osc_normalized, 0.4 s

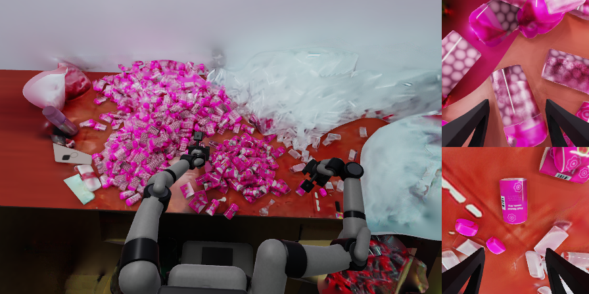R 430 -427 120, 0 0 -100, 65 76 0, 60. L 603 92 19, 63 -12 -77, -9 -99 8, 54. Camera 68 -37 1138, 44 2 -90, 4 -100 -1

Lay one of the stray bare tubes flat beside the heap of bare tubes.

[0.000, 0.000, 0.000, 0.000, 0.000, 0.000, -0.34, 0.007, 0.008, 0.006, 0.003, -0.008, 0.004, 0.40]
